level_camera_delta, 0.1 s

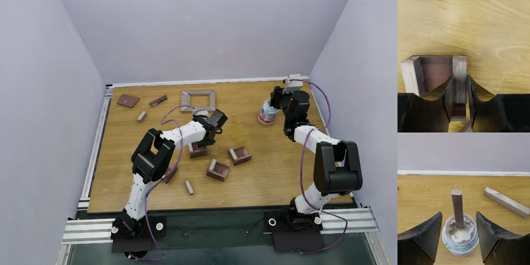R 323 761 675, -8 13 99, 100 0 8, 46. L -2 936 531, -14 86 49, 97 2 24, 17. Camera 970, -2 85 53, 100 2 0

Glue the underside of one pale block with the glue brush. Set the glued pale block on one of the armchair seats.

R502502482494501500501 L500495499501500499483
